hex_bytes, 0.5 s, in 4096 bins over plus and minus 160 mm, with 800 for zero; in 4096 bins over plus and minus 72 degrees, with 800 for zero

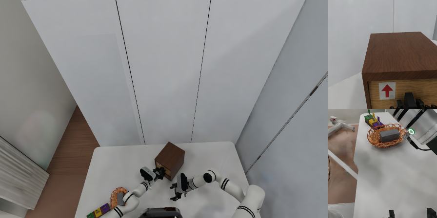R 20 1139 344, -62 79 -2, -2 0 100, 59. L -48 1147 495, 51 50 70, 81 0 -59, 27. Camera 1271, -2 72 69, 100 3 0

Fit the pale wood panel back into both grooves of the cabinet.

8008008008008008000057FE7FF6AC7FD8097FC000
